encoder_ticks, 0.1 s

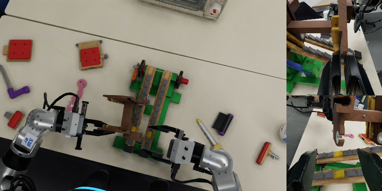R joints -18 -50 8 -26 38 9 59, 216 -40 133, 8 97 -21, 98 -4 22, 52. L joints -13 49 4 -25 -41 16 -64, 215 58 136, 9 -99 -12, -99 -7 -13, 4. Camera 143 -40 808, 25 6 -97, 23 -97 0
1838,1475,2143,1757,2479,2146,2722,52,1897,2608,2093,1765,1586,2234,1314,4

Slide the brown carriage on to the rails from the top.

1777,1477,2177,1729,2381,2145,2675,58,1881,2665,2126,1759,1652,2213,1317,0
